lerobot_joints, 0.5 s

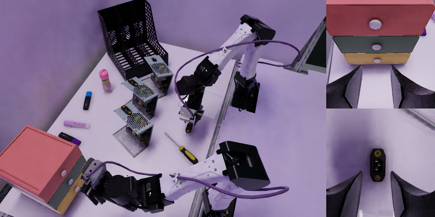R joints 52 93 57 -27 -21 -33, 184 -3 55, -2 56 -83, 100 1 -1, 39. L joints 27 79 44 23 31 6, 404 421 201, 98 -7 -18, -7 -100 0, 38. Camera 84 595 942, 21 -57 -80, -94 -35 0
{"right_j1.pos": 51.6, "right_j2.pos": 92.9, "right_j3.pos": 57.4, "right_j4.pos": -27.1, "right_j5.pos": -21.3, "right_j6.pos": -33.3, "right_grip.pos": 47, "left_j1.pos": 27.4, "left_j2.pos": 78.8, "left_j3.pos": 43.8, "left_j4.pos": 22.6, "left_j5.pos": 31.5, "left_j6.pos": 6.0, "left_grip.pos": 46}

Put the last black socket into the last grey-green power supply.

{"right_j1.pos": 52.2, "right_j2.pos": 93.6, "right_j3.pos": 59.0, "right_j4.pos": -27.6, "right_j5.pos": -21.0, "right_j6.pos": -32.7, "right_grip.pos": 46, "left_j1.pos": 27.4, "left_j2.pos": 79.0, "left_j3.pos": 43.8, "left_j4.pos": 22.9, "left_j5.pos": 31.4, "left_j6.pos": 5.9, "left_grip.pos": 46}
